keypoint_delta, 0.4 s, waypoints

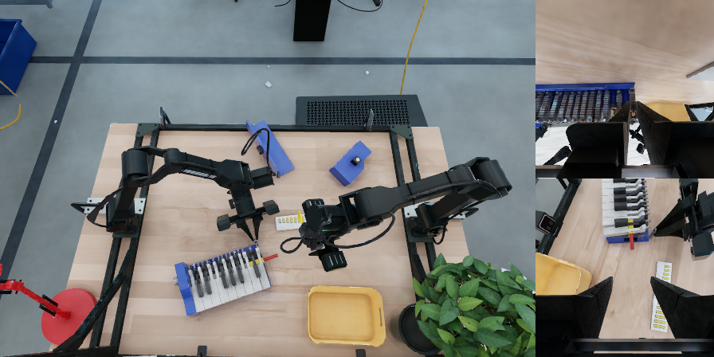R 100 874 209, -46 88 -14, -27 1 96, 54. L -56 967 251, 25 62 -74, 95 0 31, 9. Camera 1013, -1 91 42, 100 2 0

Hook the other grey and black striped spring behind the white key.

R500500500501500496499500505 L502495493488511507505510512
